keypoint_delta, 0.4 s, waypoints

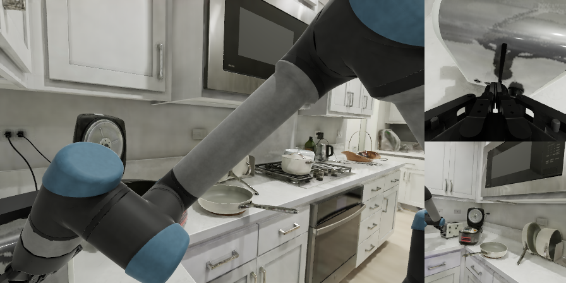R -304 284 325, -55 79 28, 46 0 89, 1. Camera 393, 0 9 100, 100 -3 0

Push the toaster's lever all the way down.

R500504502504500505500500497
